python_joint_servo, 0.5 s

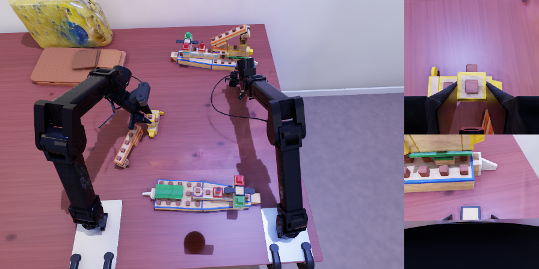R joints 13 139 106 -14 14 14, 609 -201 19, 70 -8 -71, -11 -99 0, 60. L joints -8 115 85 -58 31 84, 367 175 72, -2 -50 -87, -100 3 0, 31. Camera -110 -43 851, 47 2 -88, 4 -100 0
right.servo_j([0.229, 2.425, 1.845, -0.238, 0.247, 0.249])
right.gripper.move(0.060)
left.servo_j([-0.136, 2.006, 1.484, -1.018, 0.536, 1.468])
left.gripper.move(0.031)

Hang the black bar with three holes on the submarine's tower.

right.servo_j([0.226, 2.448, 1.871, -0.239, 0.234, 0.238])
right.gripper.move(0.057)
left.servo_j([-0.134, 2.023, 1.447, -0.965, 0.534, 1.471])
left.gripper.move(0.000)
